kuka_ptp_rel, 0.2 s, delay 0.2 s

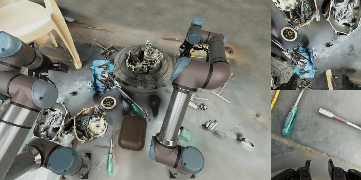R joints 70 -47 57 -95 -88 -122, 760 -420 152, -6 7 -100, -97 -23 4, 38. L joints 71 -126 112 -102 -82 -16, 373 356 428, 46 -2 -89, 1 100 -1, 88. Camera -112 -13 980, 56 -2 -83, -1 -100 2

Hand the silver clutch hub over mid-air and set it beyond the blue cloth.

R: PTP_REL {A1 0.85, A2 -4.33, A3 3.32, A4 2.04, A5 0.20, A6 -4.18}
R: GRIP(38.2)
